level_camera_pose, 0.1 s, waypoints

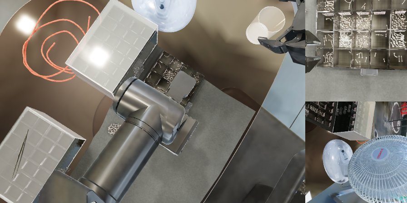R 252 742 314, -74 56 37, 42 -4 91, 105. L 14 928 74, 1 100 0, 84 -1 -55, 18. Camera 976, 0 99 16, 100 0 0
R563686329426556537542496591105 L504732269501600500584499445018

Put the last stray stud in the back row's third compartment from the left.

R563685329 L488735273500600500584500446021
